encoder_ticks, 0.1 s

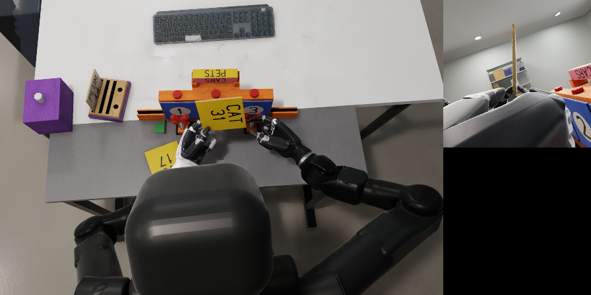R joints -43 -62 74 -23 93 -21 -18, 406 -102 224, 18 90 41, 93 -1 -37, 32, tips -22 89 167, -23 140 175, -27 102 120, -46 104 116, -64 103 111. L joints -30 23 -62 -15 -68 -25 33, 409 7 231, 29 -62 73, 93 -2 -38, 4, tips -5 98 162, -4 129 171, 7 100 122, 26 105 118, 44 108 116. Camera 55 -34 1146, 31 1 -95, -2 -100 -2
1558,1340,2887,1790,3105,1809,1845,32,-22,89,167,-23,140,175,-27,102,120,-46,104,116,-64,103,111,1708,2307,1346,1879,1276,1762,2424,4,-5,98,162,-4,129,171,7,100,122,26,105,118,44,108,116

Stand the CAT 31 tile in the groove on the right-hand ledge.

1582,1344,2846,1787,3098,1833,1840,39,-22,90,167,-23,140,175,-27,102,120,-46,104,116,-64,103,111,1719,2299,1362,1885,1283,1766,2411,0,-5,98,162,-4,129,171,7,100,122,26,105,118,44,108,116
